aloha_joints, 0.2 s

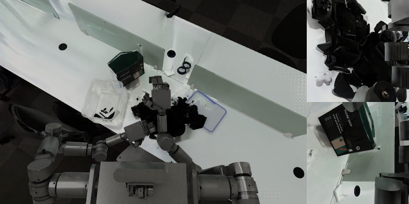R joints -103 124 -153 94 45 42 94, 498 -17 369, 58 44 -68, -80 46 -38, 55, tips -59 -59 141, -73 -122 139, -49 -141 138, -6 -90 63. L joints -127 -72 9 95 105 -33 56, 297 2 163, 13 -26 -96, 70 -66 27, 24, tips -56 91 120, -60 124 119, -31 134 120, -11 105 32. Camera 46 -25 1348, 35 -1 -94, 2 -100 1
[-2.212, -1.252, 0.157, 1.660, 1.832, -0.578, 0.969, 0.18, -0.056, 0.091, 0.120, -0.060, 0.124, 0.119, -0.031, 0.134, 0.120, -0.011, 0.105, 0.032, -1.794, 2.156, -2.663, 1.637, 0.785, 0.725, 1.634, 0.44, -0.059, -0.059, 0.141, -0.073, -0.122, 0.139, -0.049, -0.141, 0.138, -0.006, -0.090, 0.063]

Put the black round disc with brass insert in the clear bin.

[-2.221, -1.227, 0.142, 1.682, 1.808, -0.579, 0.964, 0.17, -0.056, 0.091, 0.120, -0.060, 0.125, 0.120, -0.031, 0.134, 0.120, -0.011, 0.105, 0.032, -1.794, 2.156, -2.663, 1.637, 0.785, 0.725, 1.634, 0.46, -0.059, -0.060, 0.140, -0.073, -0.122, 0.139, -0.049, -0.141, 0.138, -0.006, -0.090, 0.063]
